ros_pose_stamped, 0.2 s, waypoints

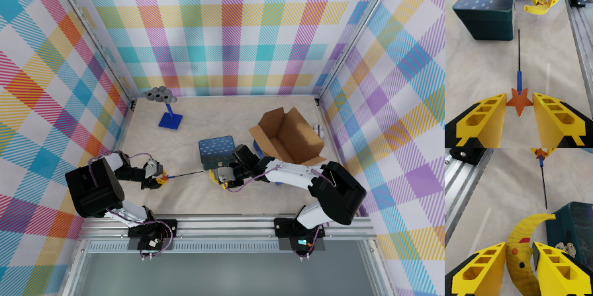R 190 7 68, 2 68 -74, 96 20 20, 39. L 207 280 52, 14 -75 -65, -98 -21 3, 39. Camera -109 0 850, 51 1 -86, 0 -100 -2
right_pose: {position: {x: 0.1899, y: 0.0066, z: 0.0676}, orientation: {x: -0.562, y: -0.743, z: -0.295, w: 0.212}}
right_gripper: {position: 0.0392}
left_pose: {position: {x: 0.2074, y: 0.2798, z: 0.0520}, orientation: {x: 0.709, y: -0.567, z: 0.315, w: 0.275}}
left_gripper: {position: 0.0393}

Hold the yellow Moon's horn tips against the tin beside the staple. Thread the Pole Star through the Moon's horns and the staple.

right_pose: {position: {x: 0.1947, y: 0.0112, z: 0.0597}, orientation: {x: -0.536, y: -0.748, z: -0.323, w: 0.219}}
right_gripper: {position: 0.0000}
left_pose: {position: {x: 0.2102, y: 0.2720, z: 0.0561}, orientation: {x: 0.705, y: -0.569, z: 0.326, w: 0.270}}
left_gripper: {position: 0.0000}
